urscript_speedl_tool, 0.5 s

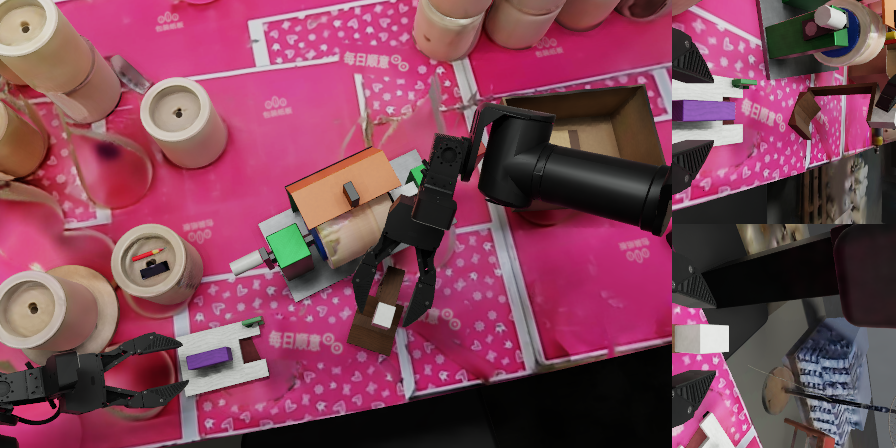R 72 826 74, -27 50 -82, -95 0 31, 61. L -255 919 -1, 80 57 19, 24 -1 -97, 54. Camera 1021, 0 97 25, 100 0 0

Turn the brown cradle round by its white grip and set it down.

speedl(in_tool([-0.003, 0.001, 0.010, 0.01, 0.00, -0.01]), a=5) # right
rq_move(209) # right
speedl(in_tool([0.000, 0.000, 0.000, 0.00, 0.00, 0.00]), a=5) # left
rq_move(125) # left
